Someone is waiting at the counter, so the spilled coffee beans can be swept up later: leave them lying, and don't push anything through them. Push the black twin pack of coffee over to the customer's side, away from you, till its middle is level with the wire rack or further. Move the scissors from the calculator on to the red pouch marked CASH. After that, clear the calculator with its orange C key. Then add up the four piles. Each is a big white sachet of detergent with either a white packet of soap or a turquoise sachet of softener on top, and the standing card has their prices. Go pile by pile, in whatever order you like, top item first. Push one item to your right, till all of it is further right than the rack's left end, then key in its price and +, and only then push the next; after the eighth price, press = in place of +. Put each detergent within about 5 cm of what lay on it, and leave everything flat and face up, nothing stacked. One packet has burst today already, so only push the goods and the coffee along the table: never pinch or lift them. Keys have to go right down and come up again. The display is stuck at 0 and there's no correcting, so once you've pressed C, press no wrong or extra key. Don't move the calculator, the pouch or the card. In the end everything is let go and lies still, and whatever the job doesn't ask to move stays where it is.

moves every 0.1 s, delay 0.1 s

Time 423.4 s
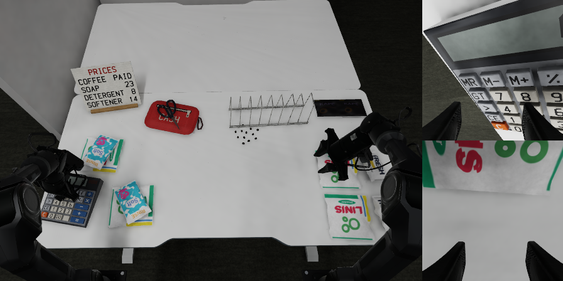C561 R587698335471596501505502400051 L374705316459591491581532451052

R537488475502492484500 L501515501
R538488476503492484500 L502510501
R537488477503491484500 L502507500
R537487477503491484500 L502494499
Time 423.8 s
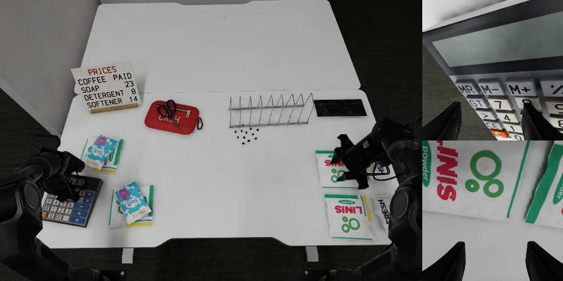C561 R598693326488599500514502401051 L373707316457590491581534452052

R537487478503491484500 L501480499
R537487477503491483500 L510482491
R537487477503491483500 L519486484
R537486478503490483500 L526494477
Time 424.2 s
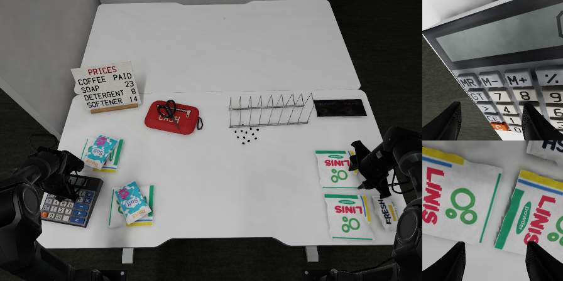C561 R608687318505600502523501403051 L375704315458591492581533451052

R538486478503490484500 L530499473
R526492486503493489500 L529499475
R515497493502496494500 L528499477
R506501499501497498500 L518502487
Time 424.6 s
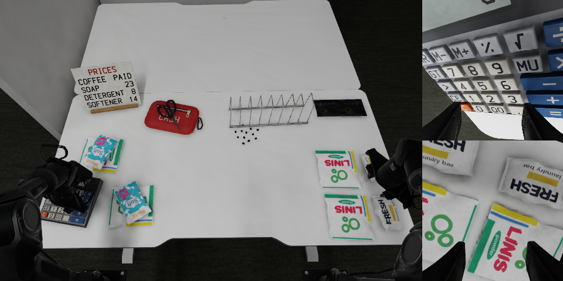C561 R618683312520598506531499405051 L384704305459591490581531451052

R503503500 L509506495
R503503500 L502511502
R503503500 L500515503
R502502501 L501516502
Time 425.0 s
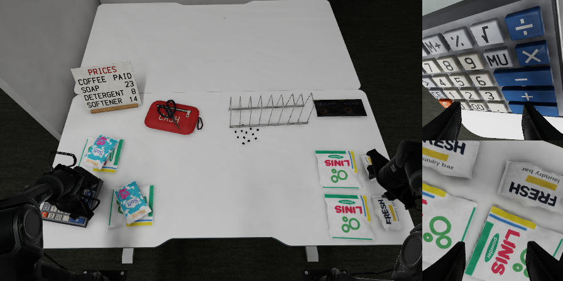C561 R618683312520598507532500405051 L387707303459591491581533452052

L503515501
L503510501
L503507500
L502493499
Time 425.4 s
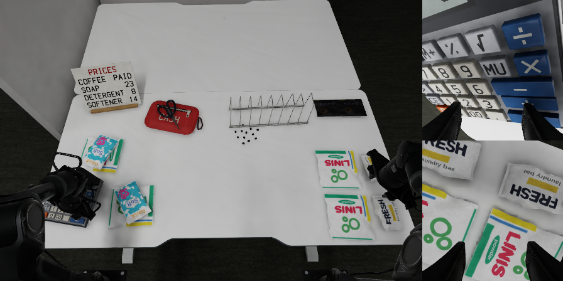C561 R619683312521598507533500406051 L387709303457590492581534452052

L501479499
L501475499
L500473500
L512478500498504497500
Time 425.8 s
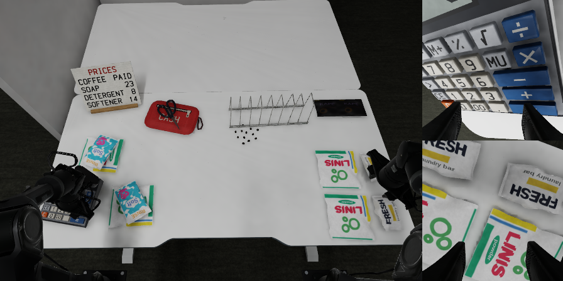C561 R619683312521598507533500406051 L388705303458591493580533450052

L526482501496509494500
L537486502495514491500
L542489502494516489500
L543492502494517489500
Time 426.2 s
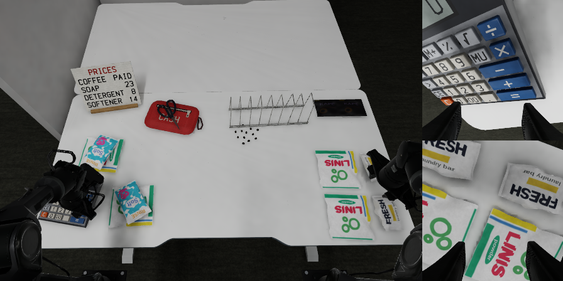C561 R619683312521598507533500406051 L395700303463593492576526441052

L543494502494517489500
L541497503494516490500
L536498502495513491500
L530499502496511492500
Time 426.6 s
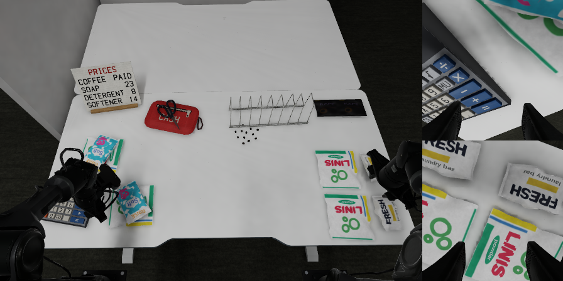C561 R619683312521598507533500406051 L408700303472596492565513425052

L520499501497507494500
L516499501498506495500
L515500500497505496500
L515501500497505496500
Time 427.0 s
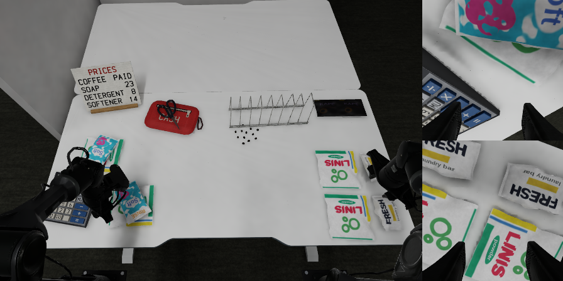C561 R619683312521598507533500406051 L415700303476597492559508420052

L514501500497505496500
L512501500497504496500
L512501501497504497500
L512501501497504497500
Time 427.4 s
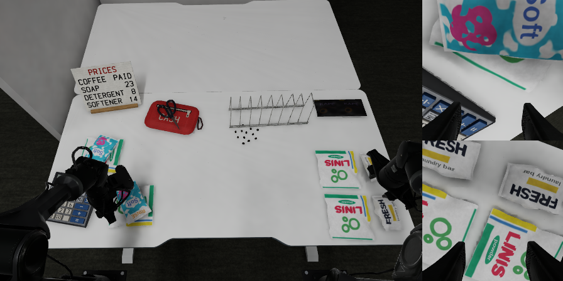C561 R619683312521598507533500406051 L418701303479597491555504417052

L511501500498504497500
L508500499498502498500
L505500499
L504500499
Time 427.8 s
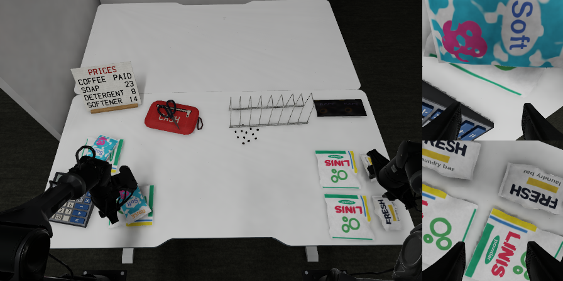C561 R619683312521598507533500406051 L420701304480598490552502415052

L503499499
L503499499
L503499500
L503499500
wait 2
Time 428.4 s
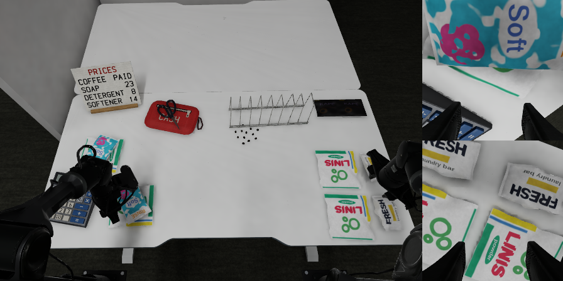C561 R619683312521598507533500406051 L421701304481598489552501415052

hold
hold
L501511499
L502521498
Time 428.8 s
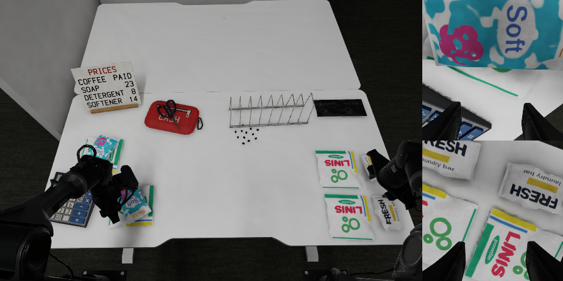C561 R619683312521598507533500406051 L421701303481598489552500415052

L502526499
L501526500
L505518504
L508512506
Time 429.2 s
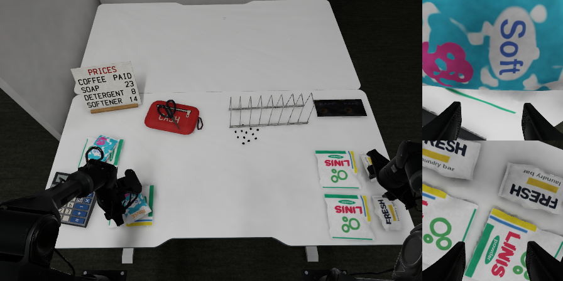C561 R619683312521598507533500406051 L423708303482598488552499415052

L512506510502503500500
L514503515502506500500
L520501522503510500500
L525500524502514500500
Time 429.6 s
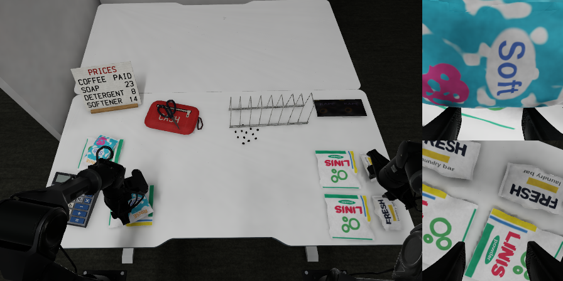C561 R619683312521598507533500406051 L427710305481598488549499413052

L530499524501517500500
L533499523500520501500
L533500520500520501500
L532502518500519501500
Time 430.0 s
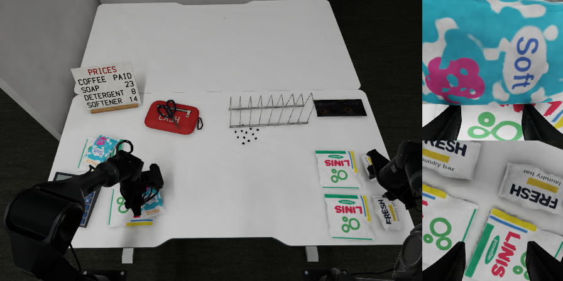C561 R619683312521598507533500406051 L438710313480598493532500405052

L527502514500516501500
L523503511500514501500
L520503509501512501500
L518504508501510501500
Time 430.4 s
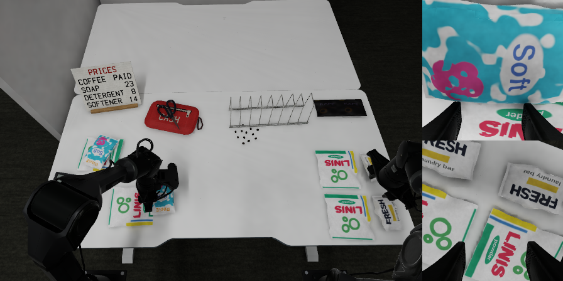C561 R619683312521598507533500406051 L448712317480598496516499401052

L517506507501509501500
L517508507501508501500
L518508506501508501500
L520508506501508500500
